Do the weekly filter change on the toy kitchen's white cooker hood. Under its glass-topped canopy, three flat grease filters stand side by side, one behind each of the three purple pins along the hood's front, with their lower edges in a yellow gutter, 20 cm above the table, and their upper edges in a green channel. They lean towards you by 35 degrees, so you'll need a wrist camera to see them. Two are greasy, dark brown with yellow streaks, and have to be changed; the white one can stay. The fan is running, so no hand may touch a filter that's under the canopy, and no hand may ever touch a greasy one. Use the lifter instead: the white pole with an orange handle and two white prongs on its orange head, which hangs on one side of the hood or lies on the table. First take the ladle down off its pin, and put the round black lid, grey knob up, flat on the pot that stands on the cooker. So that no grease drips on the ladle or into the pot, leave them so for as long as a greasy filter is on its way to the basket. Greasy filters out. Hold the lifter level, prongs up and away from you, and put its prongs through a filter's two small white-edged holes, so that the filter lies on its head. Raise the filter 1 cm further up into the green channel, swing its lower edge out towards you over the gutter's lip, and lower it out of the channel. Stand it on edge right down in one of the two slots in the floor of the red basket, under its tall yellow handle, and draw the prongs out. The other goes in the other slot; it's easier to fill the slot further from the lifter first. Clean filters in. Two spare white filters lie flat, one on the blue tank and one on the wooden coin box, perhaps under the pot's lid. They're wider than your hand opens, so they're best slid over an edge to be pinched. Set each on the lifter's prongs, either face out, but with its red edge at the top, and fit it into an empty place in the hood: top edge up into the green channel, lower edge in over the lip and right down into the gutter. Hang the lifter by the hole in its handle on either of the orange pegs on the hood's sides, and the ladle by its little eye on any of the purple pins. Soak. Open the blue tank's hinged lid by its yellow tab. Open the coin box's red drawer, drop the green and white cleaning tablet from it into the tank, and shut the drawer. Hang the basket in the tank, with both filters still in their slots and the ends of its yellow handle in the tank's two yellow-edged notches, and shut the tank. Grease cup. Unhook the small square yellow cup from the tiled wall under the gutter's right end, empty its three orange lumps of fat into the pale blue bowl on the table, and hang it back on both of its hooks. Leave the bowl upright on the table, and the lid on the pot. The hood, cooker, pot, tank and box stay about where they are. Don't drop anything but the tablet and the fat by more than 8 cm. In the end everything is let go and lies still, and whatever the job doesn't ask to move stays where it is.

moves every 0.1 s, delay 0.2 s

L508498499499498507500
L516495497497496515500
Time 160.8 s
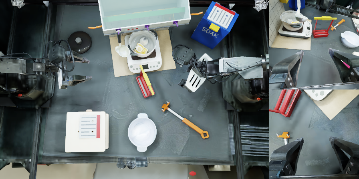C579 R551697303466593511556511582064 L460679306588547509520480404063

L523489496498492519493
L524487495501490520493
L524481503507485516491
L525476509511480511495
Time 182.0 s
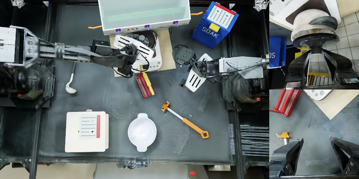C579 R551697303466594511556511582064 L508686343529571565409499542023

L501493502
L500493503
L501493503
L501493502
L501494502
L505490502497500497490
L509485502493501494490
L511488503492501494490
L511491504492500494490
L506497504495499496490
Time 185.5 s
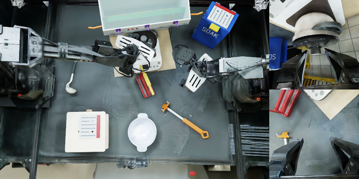C579 R551697303466594511556511582064 L510690344531570564410500543041

L490474474
L489476475
L489481477500499497500
L490484481500499497500
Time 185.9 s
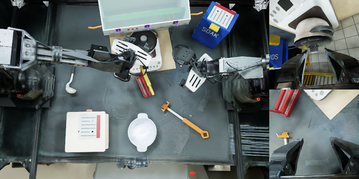C579 R551697303466594511556511582064 L506686336530570565410498544041

L493486484500499497500
L494486488500499497500
L495487490
L496488491
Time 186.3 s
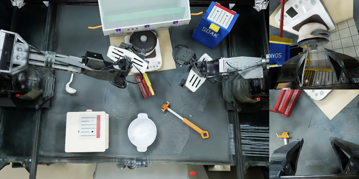C579 R551697303466594511556511582064 L503685330529570565410498543041

L496488492
L497488492
L499489495
L500490498
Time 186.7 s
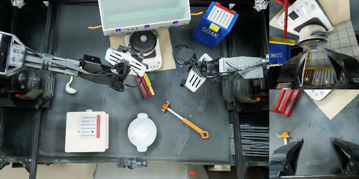C579 R551697303466594511556511582064 L501684327529570565410498543041

L500492501
L501494503500500498500
L502493502
L501492502
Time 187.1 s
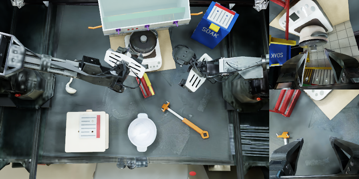C579 R551697303466594511556511582064 L501684327530570565410498543041

L501493502
L501493502
L501492502
L501493503
L501493503
L500492503
L508491512500499498500
L515487521500498497500
L520487528500498496496
L520488531500498496500
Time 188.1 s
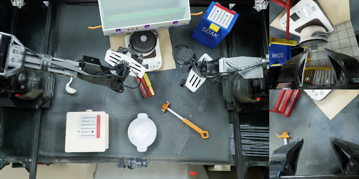C579 R551697303466594511556511582064 L503684328530570565410498543041

L518489529500498497500
L517490526500498497500
L514494522500498497500
L512497518501499497500
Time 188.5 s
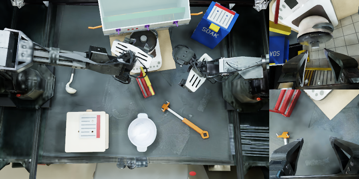C579 R551697303466594511556511582064 L508683338529570565409499542039

L510499516501500497500
L510500515501500497500
L508499514501499497500
L507498513501499497500
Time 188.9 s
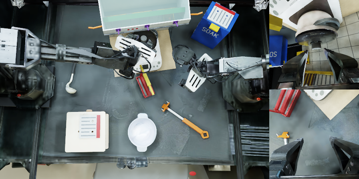C579 R551697303466594511556511582064 L510686342529570565409499542039

L502494510501499497500
L498490508500499497500
L496490507
L495490507
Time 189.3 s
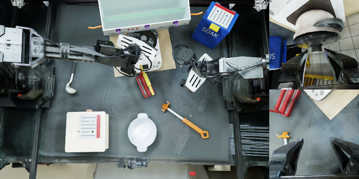C579 R551697303466594511556511582064 L511689344529570565409499542039

L496488506501499497500
L496486507501499497500
L497486506501499497500
L499485506501499496500
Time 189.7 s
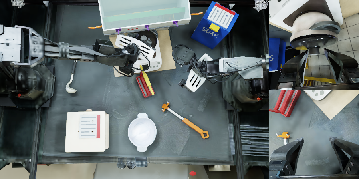C579 R551697303466594511556511582064 L509690345529570565409498542039

L505487501500500497500
L511487496500500497500
L512486495500500497500
L510486493
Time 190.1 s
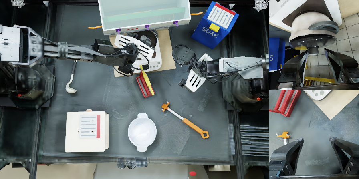C579 R551697303466594511556511582064 L509689345529571565409499541039

L503481489
L496476486
L492473480
L488475476
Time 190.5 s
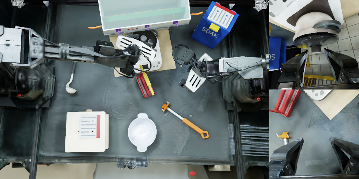C579 R551697303466594511556511582064 L510687342528571565409499541039

L487482475
L488486477501501497500
L489489482
L493489488
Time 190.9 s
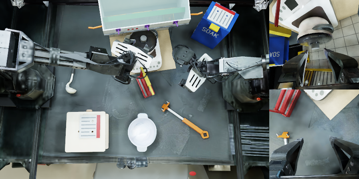C579 R551697303466594511556511582064 L505684333529570565409499542039

L495489490
L495489492
L495489492
L496490493
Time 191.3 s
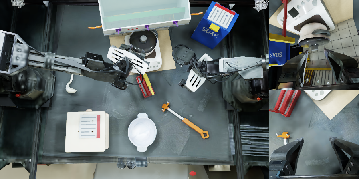C579 R551697303466594511556511582064 L503684329529570565410498543039

L496490493500501498500
L498489495
L499490497
L500490499
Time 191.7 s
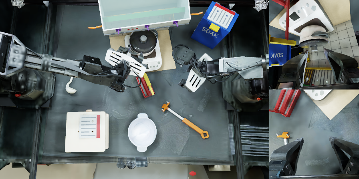C579 R551697303466594511556511582064 L501684327530570565410498543039

L500492500
L501494500500500498500
L501494500
L502494500
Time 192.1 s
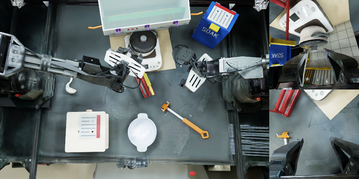C579 R551697303466594511556511582064 L501684327530570565410498544039

L501494501
L501494501
L502493501
L501494501
L501494501
L501493500
L501493501
L508491510
L514489520500498497500
L519487527500497496500
L518487532500497496500
L516490528500498497500
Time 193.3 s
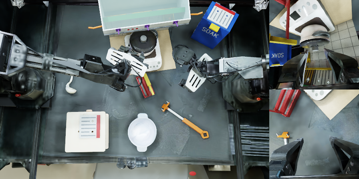C579 R551697303466594511556511582064 L504684331530570565410499543039

L515492524500498497500
L513495519500498497500
L511497517501499496500
L509500515501500497500
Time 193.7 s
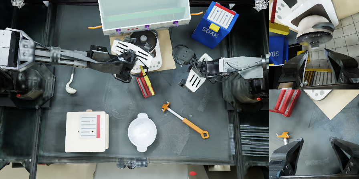C579 R551697303466594511556511582064 L508684338529570565409500541039

L509501515501499497500
L507499514501499497500
L505498512
L500494511
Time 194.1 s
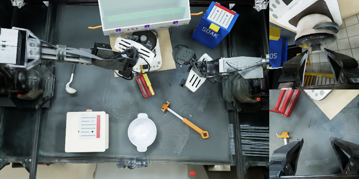C579 R551697303466594511556511582064 L509688342529570565409499542039

L497491509
L496491508500499499500
L498489509
L499488509
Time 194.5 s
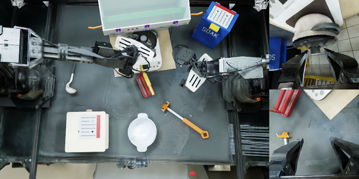C579 R551697303466594511556511582064 L509690343529570565409499542038

L499486510501499497500
L499487509
L500487509
L500487507
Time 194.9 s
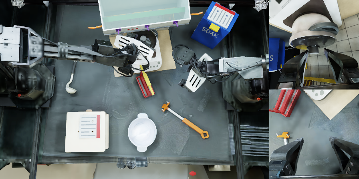C579 R551697303466594511556511582064 L509690345529571565409499541038

L499487507
L500489504
L501491502501500498500
L501493501
L501492501
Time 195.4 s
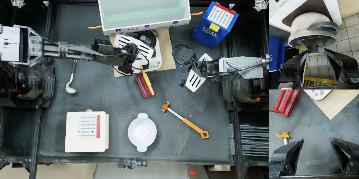C579 R551697303466594511556511582064 L509690345529570565409499542038

L501492501
L501492503
L501492502
L500492502
L501492502
L501492502
L500492502
R498499496503490498500 L505489498
R495499492506481497500 L510486495500500497500
R493498488507473496492 L510481491500500496500
R494498485508469495492 L508476489500501496500
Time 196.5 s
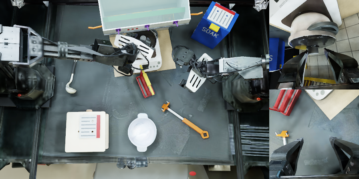C579 R551698302468594511548507587064 L509690345528570565409499541038

R495498485509468495491 L499474483
R495498484509467495495 L492471480500501498500
R495498484508467495492 L486473470
R494497484508467495495 L482476463500499498500
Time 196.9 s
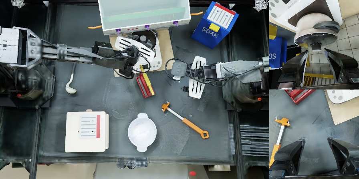C579 R550697298470595508510494599052 L509686340529571564409500542038

R495497484508467495493 L481478460498496495500
R495497483508467495495 L480479461495493492500
R496498483508468495493 L479479466490486487500
R496498483508467496500 L478479469485480483500
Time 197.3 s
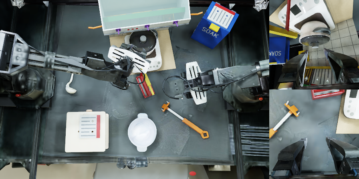C579 R549697293474596507469485594044 L502681326528571564408503538038

R496497483507467496500 L477481469483477482500
R496497483507467496500 L477482468482477482500
R496497483507467496500 L475486466481476484495
R496497482507467496500 L474489465481476485495
